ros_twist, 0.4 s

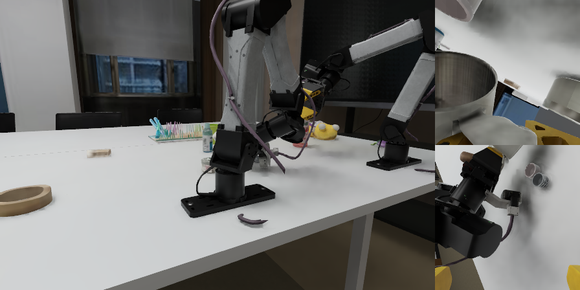R 188 -79 181, -9 82 -56, 48 -46 -75, 78. L 203 182 62, 73 47 -49, -68 57 -46, 16. Camera -404 538 219, 88 -43 -21, -44 -90 0

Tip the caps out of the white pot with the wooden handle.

right_twist: {linear: {x: 0.000, y: 0.000, z: 0.000}, angular: {x: 0.00, y: 0.00, z: 0.00}}
right_gripper: {position: 0.078}
left_twist: {linear: {x: 0.000, y: -0.001, z: 0.000}, angular: {x: 0.00, y: -0.01, z: 0.00}}
left_gripper: {position: 0.001}
